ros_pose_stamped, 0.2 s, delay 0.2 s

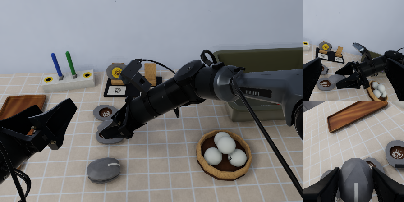R 372 124 79, 3 79 -61, 92 -25 -29, 54. L 286 197 227, 89 -45 -5, -36 -79 50, 95. Camera 10 27 525, 70 1 -71, -1 -100 -2
right_pose: {position: {x: 0.3718, y: 0.1237, z: 0.0793}, orientation: {x: -0.750, y: -0.493, z: -0.254, w: 0.361}}
right_gripper: {position: 0.0538}
left_pose: {position: {x: 0.2857, y: 0.1973, z: 0.2273}, orientation: {x: 0.725, y: 0.021, z: 0.606, w: 0.325}}
left_gripper: {position: 0.0954}

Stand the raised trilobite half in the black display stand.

right_pose: {position: {x: 0.3168, y: 0.0840, z: 0.1642}, orientation: {x: -0.864, y: -0.078, z: -0.091, w: 0.489}}
right_gripper: {position: 0.0383}
left_pose: {position: {x: 0.2326, y: 0.1143, z: 0.2243}, orientation: {x: 0.724, y: -0.104, z: 0.538, w: 0.418}}
left_gripper: {position: 0.0966}
